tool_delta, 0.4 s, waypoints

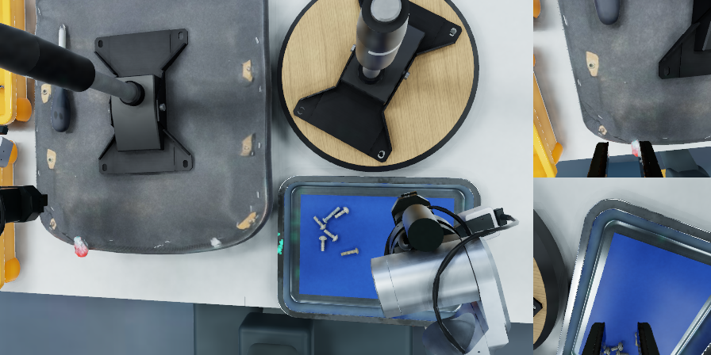R 98 759 -121, 5 100 4, 31 3 -95, 25. L -524 695 -80, 6 100 2, 100 -6 -5, 25. Camera 866, -18 98 -6, 98 18 0

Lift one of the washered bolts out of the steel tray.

R464500517497499550499 L500500500500500500499
